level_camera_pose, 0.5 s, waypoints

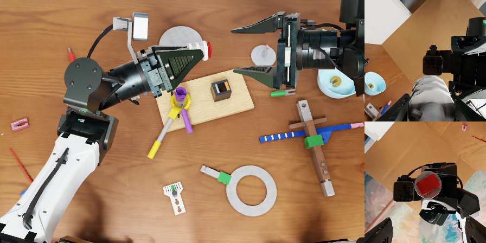R 92 506 298, -93 33 18, 9 66 -75, 59. L 18 537 309, 93 -11 36, 16 -76 -63, 32. Camera 898, 0 94 33, 100 0 0
R523627325407533518509566425059 L505634327593489536516424437032

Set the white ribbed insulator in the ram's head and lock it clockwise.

R523627325407533518509566425060 L505633326593489534514424436000
